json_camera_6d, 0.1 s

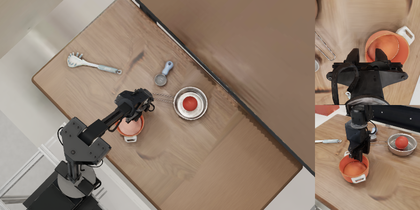R -53 22 1349, -6 24 97, -69 69 -22, 31. Camera 1372, 0 -18 -98
{"arm": {"position": [-0.053, 0.022, 1.349], "rotation": [0.721, 0.682, -0.127, -0.691, 0.690, -0.215], "gripper": 0.031}}

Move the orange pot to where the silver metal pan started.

{"arm": {"position": [-0.053, 0.023, 1.356], "rotation": [0.722, 0.680, -0.126, -0.689, 0.692, -0.215], "gripper": 0.030}}
